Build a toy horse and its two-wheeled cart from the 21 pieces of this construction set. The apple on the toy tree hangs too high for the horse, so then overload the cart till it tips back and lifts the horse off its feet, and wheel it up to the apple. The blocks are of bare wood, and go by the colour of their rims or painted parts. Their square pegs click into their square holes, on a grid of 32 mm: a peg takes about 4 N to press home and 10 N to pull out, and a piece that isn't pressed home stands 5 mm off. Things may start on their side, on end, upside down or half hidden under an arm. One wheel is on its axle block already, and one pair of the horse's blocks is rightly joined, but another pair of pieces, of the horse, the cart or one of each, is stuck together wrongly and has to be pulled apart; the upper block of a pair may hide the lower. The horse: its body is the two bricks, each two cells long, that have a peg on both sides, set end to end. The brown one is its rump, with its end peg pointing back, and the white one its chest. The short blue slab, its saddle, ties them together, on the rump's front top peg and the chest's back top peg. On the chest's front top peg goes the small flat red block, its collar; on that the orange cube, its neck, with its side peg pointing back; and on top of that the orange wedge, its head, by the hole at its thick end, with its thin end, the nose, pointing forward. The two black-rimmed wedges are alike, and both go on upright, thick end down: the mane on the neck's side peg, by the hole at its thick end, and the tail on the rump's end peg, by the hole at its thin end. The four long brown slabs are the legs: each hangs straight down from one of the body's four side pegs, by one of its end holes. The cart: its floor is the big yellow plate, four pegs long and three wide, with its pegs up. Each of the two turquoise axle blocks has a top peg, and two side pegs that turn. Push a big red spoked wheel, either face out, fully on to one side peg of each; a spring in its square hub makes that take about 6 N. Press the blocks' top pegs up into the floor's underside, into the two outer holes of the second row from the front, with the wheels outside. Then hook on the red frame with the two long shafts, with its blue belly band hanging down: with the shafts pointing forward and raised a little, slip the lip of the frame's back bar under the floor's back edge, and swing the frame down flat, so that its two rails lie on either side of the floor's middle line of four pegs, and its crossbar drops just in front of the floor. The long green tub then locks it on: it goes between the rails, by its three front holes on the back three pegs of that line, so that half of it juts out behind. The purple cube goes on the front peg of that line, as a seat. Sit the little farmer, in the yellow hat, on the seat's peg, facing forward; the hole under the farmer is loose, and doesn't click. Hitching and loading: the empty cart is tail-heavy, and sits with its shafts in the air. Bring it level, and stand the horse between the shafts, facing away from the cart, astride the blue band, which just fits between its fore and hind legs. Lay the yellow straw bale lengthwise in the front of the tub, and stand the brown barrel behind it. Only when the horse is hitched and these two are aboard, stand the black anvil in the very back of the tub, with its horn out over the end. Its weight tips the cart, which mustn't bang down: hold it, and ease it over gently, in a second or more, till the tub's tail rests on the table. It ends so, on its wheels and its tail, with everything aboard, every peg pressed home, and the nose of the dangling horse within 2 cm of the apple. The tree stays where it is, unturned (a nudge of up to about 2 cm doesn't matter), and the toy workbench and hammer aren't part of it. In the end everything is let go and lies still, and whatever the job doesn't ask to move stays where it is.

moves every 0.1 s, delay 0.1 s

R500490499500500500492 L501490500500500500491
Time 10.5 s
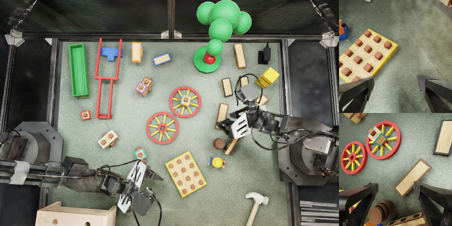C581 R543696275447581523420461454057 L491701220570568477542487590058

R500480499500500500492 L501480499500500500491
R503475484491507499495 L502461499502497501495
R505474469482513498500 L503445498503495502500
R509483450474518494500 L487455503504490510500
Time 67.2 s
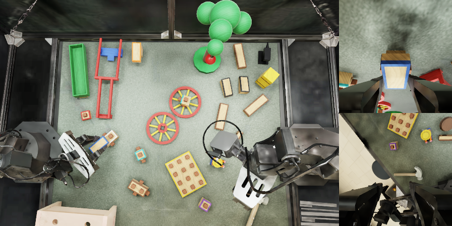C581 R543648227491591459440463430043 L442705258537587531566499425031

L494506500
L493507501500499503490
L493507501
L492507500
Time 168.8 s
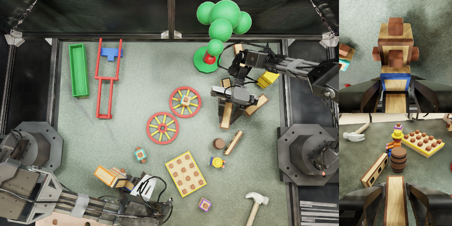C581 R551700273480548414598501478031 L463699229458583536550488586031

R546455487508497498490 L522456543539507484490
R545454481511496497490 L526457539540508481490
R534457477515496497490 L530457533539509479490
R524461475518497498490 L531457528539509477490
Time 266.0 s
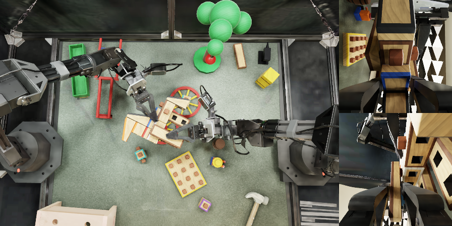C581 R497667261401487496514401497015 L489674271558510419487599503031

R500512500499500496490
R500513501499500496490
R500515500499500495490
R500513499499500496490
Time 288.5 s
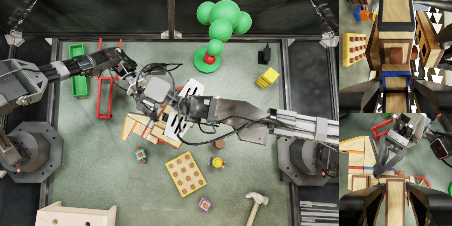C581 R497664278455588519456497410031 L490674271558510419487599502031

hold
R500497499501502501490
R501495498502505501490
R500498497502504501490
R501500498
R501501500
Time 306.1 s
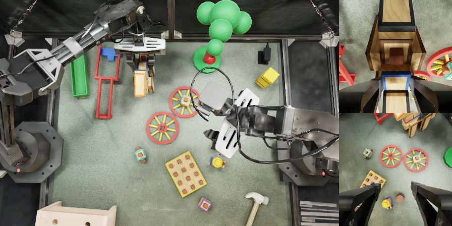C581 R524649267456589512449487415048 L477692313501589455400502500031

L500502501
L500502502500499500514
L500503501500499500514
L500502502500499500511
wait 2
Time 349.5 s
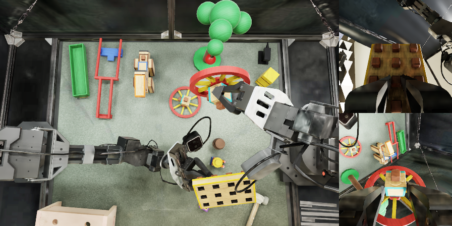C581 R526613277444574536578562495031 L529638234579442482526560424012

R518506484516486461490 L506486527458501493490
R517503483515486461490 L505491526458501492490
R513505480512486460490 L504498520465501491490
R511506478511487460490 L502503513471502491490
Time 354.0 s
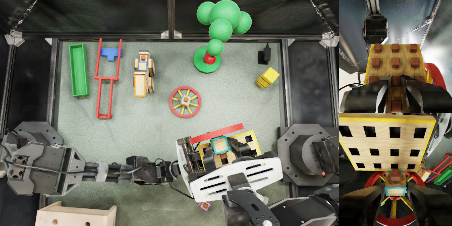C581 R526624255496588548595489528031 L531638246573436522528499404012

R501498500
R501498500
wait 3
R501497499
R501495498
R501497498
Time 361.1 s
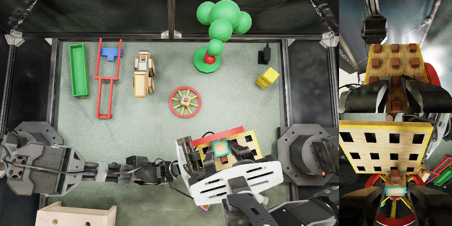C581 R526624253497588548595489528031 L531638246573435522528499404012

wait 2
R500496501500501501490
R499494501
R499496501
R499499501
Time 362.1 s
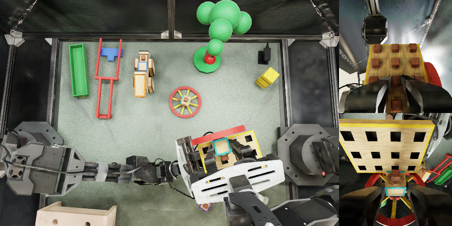C581 R527624254496588548596489527031 L531638246573435522528499404012

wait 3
R500501500
R501503500
R500504499
R500504500
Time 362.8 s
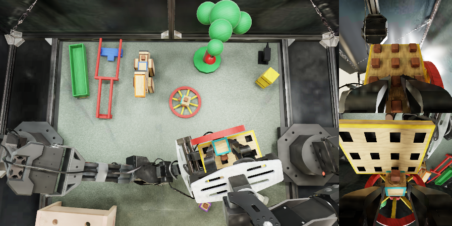C581 R527625254496588548596489527031 L531638246573435522528499404012

R500504500
R500504500
R501504500
R501505499
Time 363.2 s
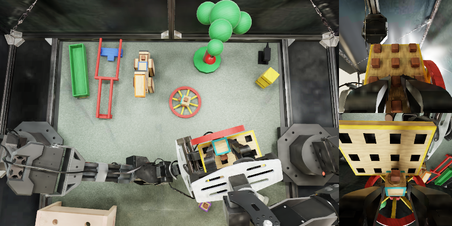C581 R527626254496588548596490527031 L531638246573436522528499404012

R500506499
R500508499
R500511498500500497490
R500512497500500497490 L500497500
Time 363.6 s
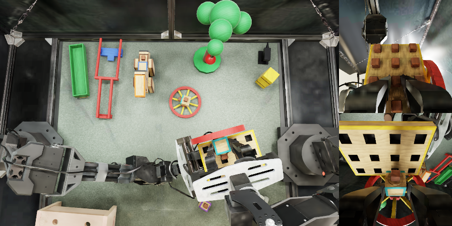C581 R527626254495588548596491527031 L531638247573436523528499404012

R499513497500500496490
R499512497500500497490
R499513496500499496490
R499514496499499496490
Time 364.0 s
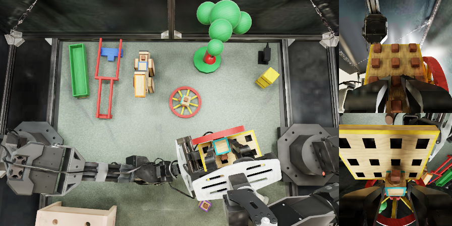C581 R527628254496588547596490526031 L531638246573436522528499404012

R499514496499499496490
R499515496499499496490
R498517495499499495490
R498519494499499494490
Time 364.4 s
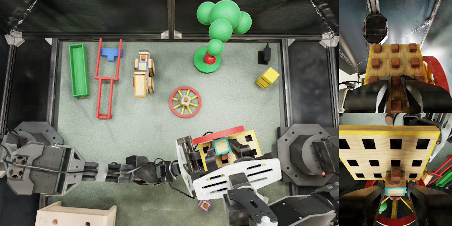C581 R528629254496588547596490526031 L532638247574436522528499404012

R499520494498499494490 L499498499
R499522494498499493490 L500498499
R499523493498499493490 L499496500
R500500500500500500490 L499495500
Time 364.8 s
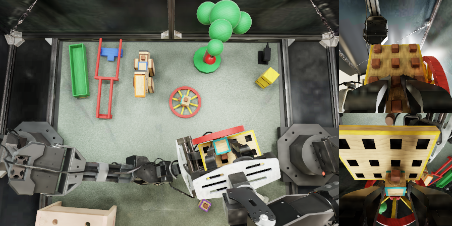C581 R528630254497588547596490526031 L532640247574437522528500404012

R500500500 L499494499
L499495500
R500503499 L499496500
R500507498500501498490 L499497500
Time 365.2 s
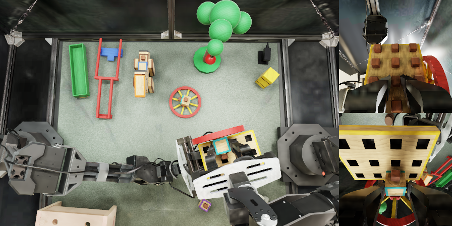C581 R528630254496588547596491526031 L532639247574436522529499404012

R500510498500502497490 L499497500
R500512497500502496490 L500497500
R500513497502501497490 L500497499
R500515496504500497490 L500498500
R500514496504499495490 L500498500
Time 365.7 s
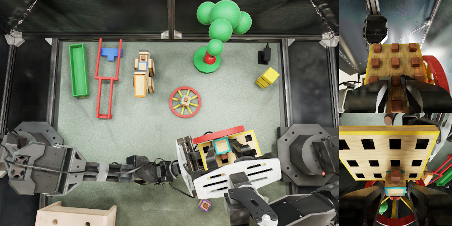C581 R528630254495587548597492525031 L532639247574436522528500404012

R499513497502497493490 L499497499
R499514497499496491490 L499497500
R499513497497496490490 L499496500
R499513496494497491490 L499497500
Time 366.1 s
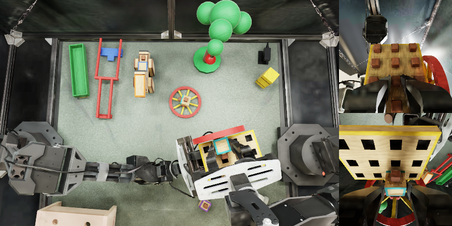C581 R528630254495587549596490526031 L532639247574436522529500404012

R500514496492498493490 L499497499
R500514495494501495490 L499498498
R500513495496503496490 L499498498
R500512494498503499490 L499497498
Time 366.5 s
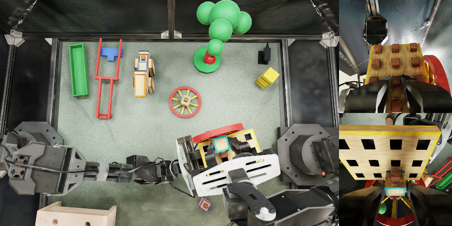C581 R528630255497590544596491526031 L532639247574437522529500404012

R501512495499502501490 L499498499
R500512495501498500490 L499497499
R498512495504495499490 L499498499
R498512495503496495490 L499497500
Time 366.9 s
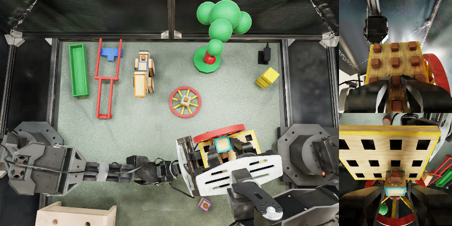C581 R528630255492589545597495525031 L532639247574436522529500404012

R498512495501499491490 L500498500
R499512495500499491490
R499513495500499492490
R499513495500499493490
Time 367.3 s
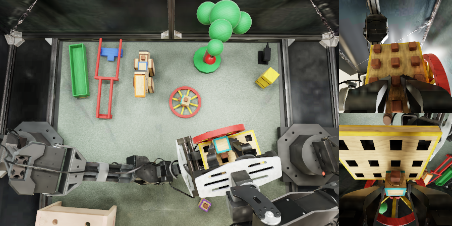C581 R528630255494588546597493525031 L532639246574436522529500404012

R500513495500499493490 L499498500
R499513495500498494490
R500514495499498493490
R500512495499498494490
R500512495499498494490
R499509495499498494490
R499507495500498494490
R499505495500499495490
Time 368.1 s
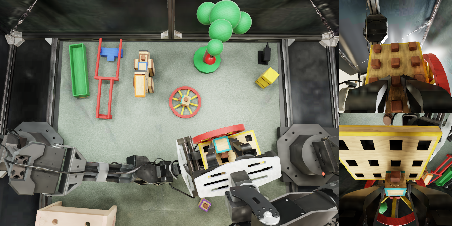C581 R528630255495588547597493525031 L532639246574436522528500404012

R499504496500499495490
R499505496500499495490
R500506496500499495490 L501503500
R500506497500499495490 L501503500
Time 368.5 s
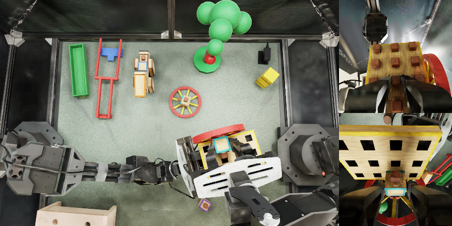C581 R528629255495588547597492525031 L531638246573436522528499404012

R500506497500499495490 L501504501
R500505497500499496490 L501504501
R500505496500498496490 L501505500
R499504497500498496490 L501505501
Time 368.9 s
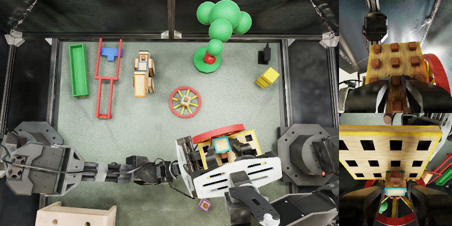C581 R528628255495588547597492525031 L531637246573435522528499404012

R499503497500499496490 L501506500
R500503497500499496490 L501506501
R500503497500499496490 L502507501
R500502497500498496490 L502506501
R500503497500498496490 L502508500
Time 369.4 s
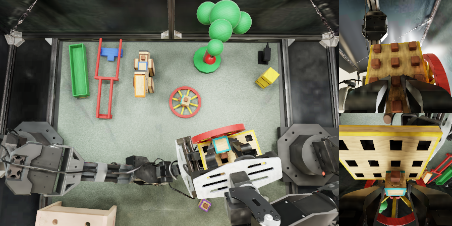C581 R527628255495588547597492525031 L531636246573435522528499404012

R500502497500499496490 L502509500
R500503497500499496490 L502509500
R500504497500499496490 L503510500
R501504497500499496490 L503510500
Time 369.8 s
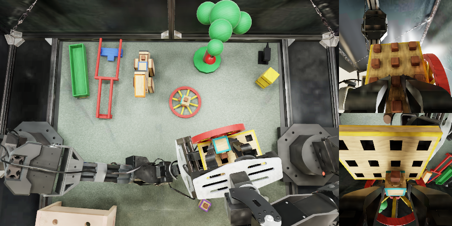C581 R527627255495588547597492525031 L531636246572435522528499404012

R501504497500499496490 L503511500
R501504497500499496490 L503511500
R500505497500499496490 L503512501
R501505497500499496490 L503511500
R500505497500498496490 L503511500
R500503497500499497490 L503511500
R500501497500499497490 L503512500
R500500498500499497490 L503511500
R500500498500499497490 L503511501
R500500498500499497490 L503513501
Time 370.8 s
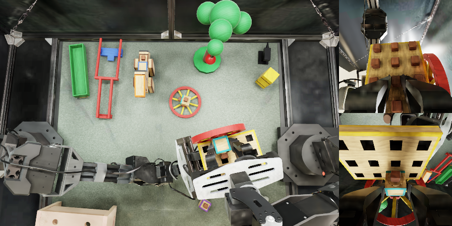C581 R527626255495588547597493525031 L531635246572434522528498404012

R501500497500498497490 L503514500500500503490
R500500497500498497490 L503514500500500503490
R501500498500499497490 L504516500500500504490
R500499498501499497490 L504516500500500504490
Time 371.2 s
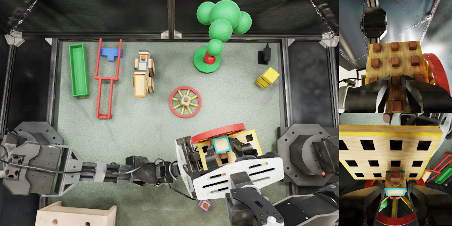C581 R527625255494588547597493525031 L530634246571433522528498404012

R501500498501499497490 L504517501500500504490
R501499498500499497490 L505518500500500504490
R501499499500499497490 L505518500500500504490
R501499498500499497490 L505518500500500504490
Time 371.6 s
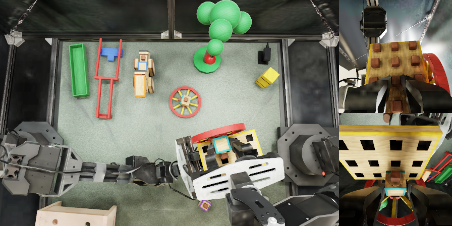C581 R527624255494588547597493525031 L530633246571433522528498404012

R501500498500498497490 L504519500500500505490
R501501498500498497490 L505520501500500505490
R500502498501499497490 L505521501500500505490
R500502498501498497490 L505520500500500505490
R501502498500499497490 L505520500500500505490
R501501498500499497490 L505520500500500505490
R501502498500499497490 L505520500500500505490
R501501498500499497490 L505520500500500505490
R500499499 L505520501500500505490
R501499498501499497490 L505521500500500505490
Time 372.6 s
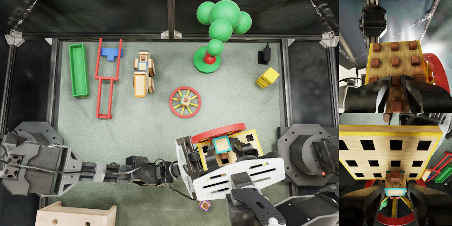C581 R527624255494588547597493525031 L530633246570433522528498404012

R501498499 L505521500500500505490
R501498498 L505522500500500505490
R501497499 L505523500500500506490
R501497499 L505523500500500506490
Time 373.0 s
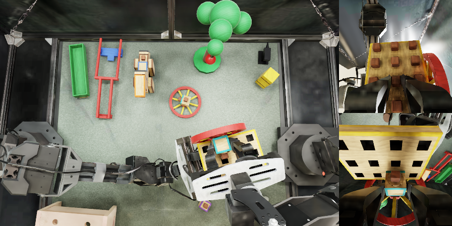C581 R527623255495588547597493525031 L530632246570432522528498404012

R501496499501499499490 L506524501500500506490
R501497499 L506524500500500506490
R501497499 L506525500500500506490
R501497500 L506525500500500506490
R501498499 L506524500500500506490
R501498499 L507526501500500507490
R501497499 L507526500500500507490
R501498499 L506526500500500506490
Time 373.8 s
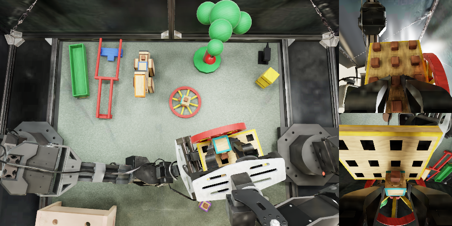C581 R526623255494588547597493525031 L530631246569432522528497404012

R502499499 L507527500500500507490
R502499499 L507527500500500507490
R502499499 L507526500500500507490
L507527500500500507490
R502499499 L507527500500500507490
R502499499 L507527501500500507490
R502499499 L507528501500500507490
L507527500500500507490
R501499499 L507527500500500507490
R501497500 L507528501500500507490
R501496500 L507527501500500507490
R502495500 L507528500500500507490
